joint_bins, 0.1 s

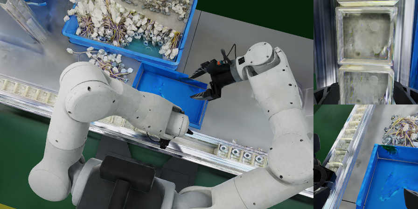R joints -142 51 127 -77 84 -3 82, 405 -117 306, -32 69 -65, 95 25 -20, 79. L joints 134 101 -139 -113 55 -39 5, 232 -68 139, 0 2 -100, 100 0 0, 51. Camera 100 -56 1114, 24 7 -97, 28 -96 1

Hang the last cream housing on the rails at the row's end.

128 128 128 128 128 128 128 255 129 128 128 128 128 128 127 203
